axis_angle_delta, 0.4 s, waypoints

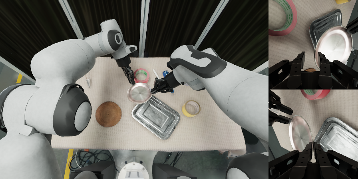R 479 -80 155, -19 63 -76, -14 -78 -61, 5. L 546 46 122, -56 -36 -75, -63 -41 66, 30. Camera 187 15 865, 38 2 -92, 5 -100 0

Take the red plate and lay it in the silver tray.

right position: 0.2 0.3 -0.2; rotation: 0.51 0.21 -0.84 0.6; gripper: 0.0
left position: 2.5 0.8 2.2; rotation: 0.50 -0.04 -0.87 0.4; gripper: 3.6
